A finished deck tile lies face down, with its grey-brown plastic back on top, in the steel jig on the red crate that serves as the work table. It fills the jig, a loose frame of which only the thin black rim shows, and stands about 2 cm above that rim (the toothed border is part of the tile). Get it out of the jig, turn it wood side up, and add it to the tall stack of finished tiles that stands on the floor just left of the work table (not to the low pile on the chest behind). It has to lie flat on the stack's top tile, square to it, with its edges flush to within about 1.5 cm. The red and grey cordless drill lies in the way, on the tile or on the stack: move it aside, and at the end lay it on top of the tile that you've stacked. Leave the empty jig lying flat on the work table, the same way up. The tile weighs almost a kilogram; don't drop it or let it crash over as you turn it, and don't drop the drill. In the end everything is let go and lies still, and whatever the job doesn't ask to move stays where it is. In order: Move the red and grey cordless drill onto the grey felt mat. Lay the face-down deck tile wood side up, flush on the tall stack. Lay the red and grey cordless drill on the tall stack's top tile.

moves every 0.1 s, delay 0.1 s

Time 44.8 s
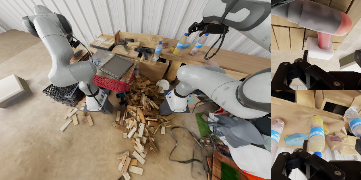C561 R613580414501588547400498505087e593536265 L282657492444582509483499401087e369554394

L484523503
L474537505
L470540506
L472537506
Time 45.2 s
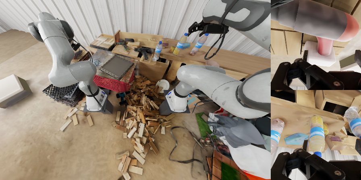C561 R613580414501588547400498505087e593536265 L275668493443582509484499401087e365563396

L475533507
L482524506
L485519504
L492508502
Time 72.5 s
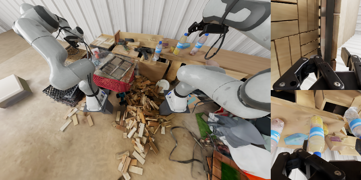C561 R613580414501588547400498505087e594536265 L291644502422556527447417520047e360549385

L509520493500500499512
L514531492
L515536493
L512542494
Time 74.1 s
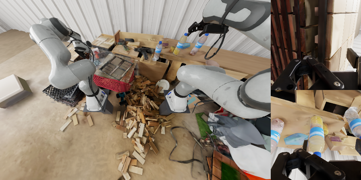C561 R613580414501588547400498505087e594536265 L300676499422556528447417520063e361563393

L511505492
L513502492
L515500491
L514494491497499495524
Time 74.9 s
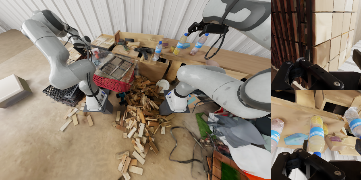C561 R613580414501588547400498505087e594536265 L307665497429565526439424522084e362552389

L510482492495500490500e503482488
L510502494497500494500e503495498
L507506497498500497500
L503507496
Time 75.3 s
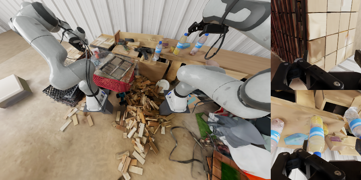C561 R613580414501588547400498505087e594536265 L309657496436573524432432526087e362545383

L502507495
L503507497
L503507497
L502505498
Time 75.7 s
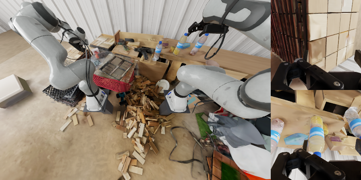C561 R613580414501588547400498505087e594536265 L309658495436573523431432527087e362545383

L501502498
hold
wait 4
L509499499503496497500
L518497498505492495500
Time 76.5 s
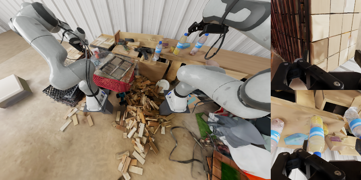C561 R613580414501588547400498505087e594536265 L310658495437575523430433525087e362545383

L532494497508488492500
L540492495510484490500
L545493494512482489500
L544493494512481488500
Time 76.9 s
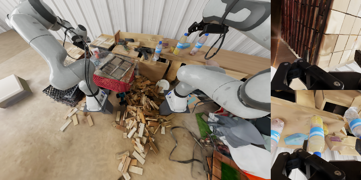C561 R613580414501588547400498505087e594536265 L324656493444580521419442503087e365540381

L545493494512481488500
L545492495512482488500
L545492494512482488500
L545493494513482487500e519483493
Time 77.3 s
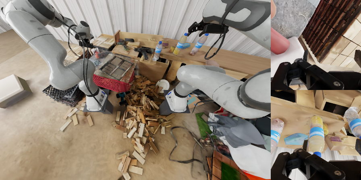C561 R613580414501588547400498505087e594536265 L343653491453586521413460470087e370534378

L544493495513481487500e520484493
L545492495512482488500
L544493496511482489500
L542493496512483489500
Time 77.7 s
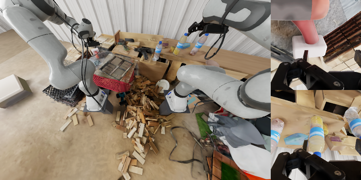C561 R613580414501588547400498505087e594536265 L362650489463589526420484442087e377528375

L531495496509487492500
L522496496506491494500
L509499499503495497500
L502500501
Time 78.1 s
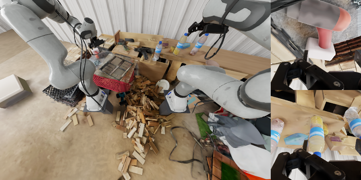C561 R613580414501588547400498505087e594536265 L374648487469590530430500428087e381525373

hold
hold
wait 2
L496512504500499500500
L494524507500497500500
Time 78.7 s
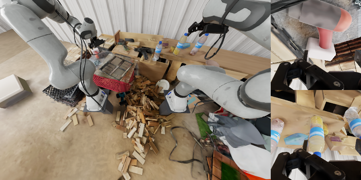C561 R613580414501588547400498505087e594536265 L374648488469590530431500428087e381526374

L489539512500496500500
L487543515500496501500
L486539514
L487534513
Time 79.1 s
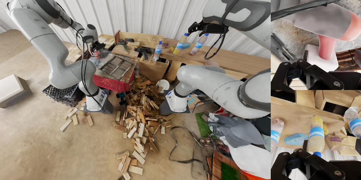C561 R613580414501588547400498505087e594536265 L370663491467590528435500424087e376534382

L489524510
L491520508
L497510505
L499502503
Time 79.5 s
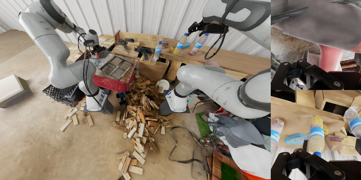C561 R613580414501588547400498505087e594536265 L366674495467590528435499424087e373542388

L500498501
hold
Le505498501
Le505498501
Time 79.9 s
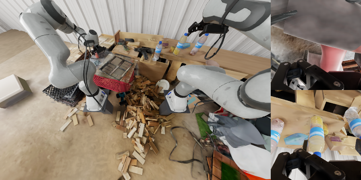C561 R613580414501588547400498505087e594536265 L366674495467590528435500424087e373543389

hold
hold
hold
hold
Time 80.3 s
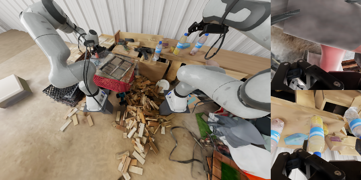C561 R613580414501588547400498505087e594536265 L365674495467590528435500424087e374542389

hold
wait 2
L500500500500500500460
L500501500500500500460
L500500500500500500460
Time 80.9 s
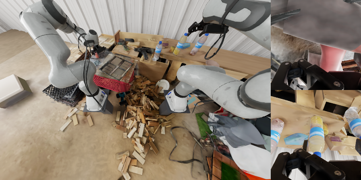C561 R613580414501588547400498505087e594536265 L366674495467590528435500424080e374542389

L500500500500500500460
L500499500500500500460
L500498500500500500460
L498487499500500500460
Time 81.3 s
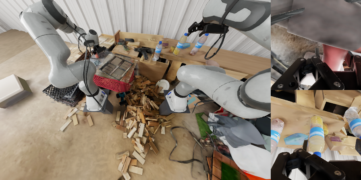C561 R613580414501588547400498505087e594536265 L366674496467590529435500424049e374542389

L498475499500500500460
L491459501500500501460
L484450504
L468465504500498501490
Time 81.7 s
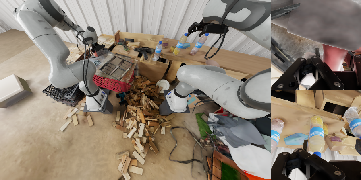C561 R613580414501588547400498505087e594536265 L364665495467590528435500424049e374538385

L458483503
L444495505500498500490
L439495509501498500490
L435492511502497500490e485513502
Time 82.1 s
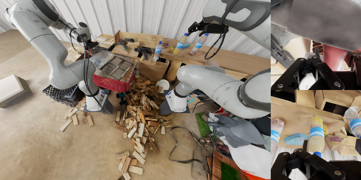C561 R613580414501588547400498505087e594536265 L346659496466590526437499422049e370538382

L436493510502497500490e486514503
L437494510501498500490
L436494511500497501490
L433493510500497501490
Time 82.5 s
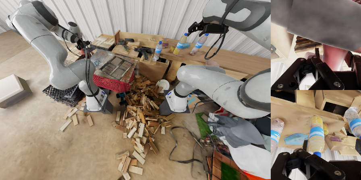C561 R613580414501588547400498505087e594536265 L319659499465590525441500419049e362545383

L434493510501497501490
L435493510501498500490
L435493510501498500490
L438493510501497500490e488537510
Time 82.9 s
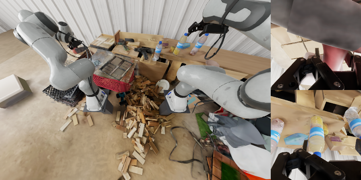C561 R613580414501588547400498505087e594536265 L292660501464590524444499417049e354557385

L442493509501497500490e493540513
L454503509
L460512508500498501490
L477524505
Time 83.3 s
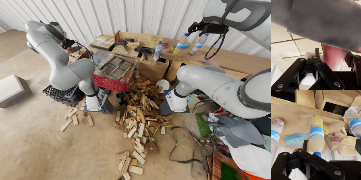C561 R613580414501588547400498505087e594536265 L271662504464590523447500415049e350572388

L491526504
L500516504
L496506503
L493498501501500501538
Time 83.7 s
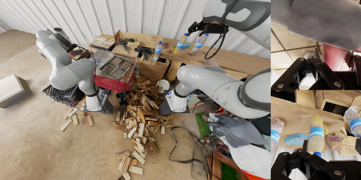C561 R613580414501588547400498505087e594536265 L269674505464590522447500415049e350585391

L496498501500500501538
L497498501500500500538
L498501499500499500532
L499503499500499500523
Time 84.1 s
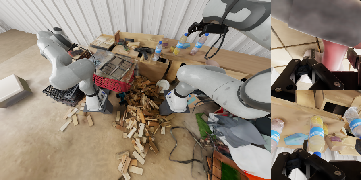C561 R613580414501588547400498505087e594536265 L268673505463590523447500415068e351586391

L499501499500500500515
L499500499500500500506
hold
hold
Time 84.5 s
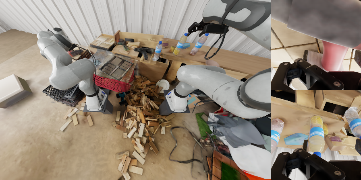C561 R613580414501588547400498505087e594536265 L267673505463590523447500415087e351586391

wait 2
L505489497
L510478494
L518457487
L524447482
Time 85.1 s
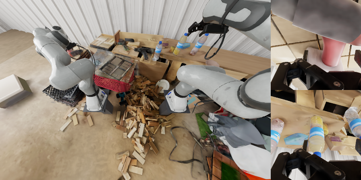C561 R613580414501588547400498505087e594536265 L270667504463590523447500415087e350577389

L529445474
L530449470
L529454467
L529454467
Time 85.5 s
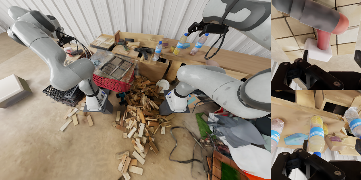C561 R613580414501588547400498505087e594536265 L280644494462590523447499415087e354550379

L523465474e524458478
L517476481e520471486
L507493493
L501500498
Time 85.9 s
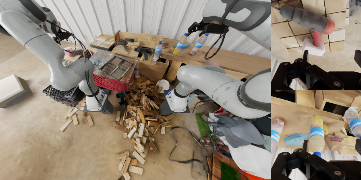C561 R613580414501588547400498505087e594536265 L289631485463590523447499415087e361534371

L498501500
hold
hold
hold
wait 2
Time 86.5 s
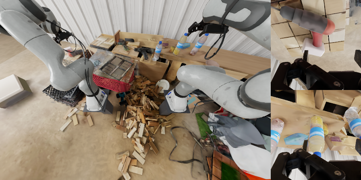C561 R613580414501588547400498505087e594536265 L289631485463590523447500415087e361534370

hold
hold
hold
hold
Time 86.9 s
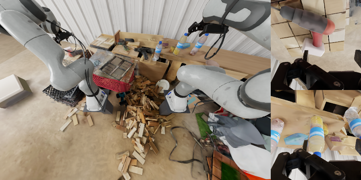C561 R613580414501588547400498505087e594536265 L289631485463590523447500415087e362534370

hold
hold
hold
hold
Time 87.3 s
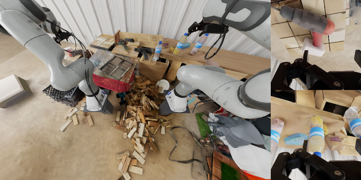C561 R613580414501588547400498505087e594536265 L289631485463590523447500415087e361534370

done
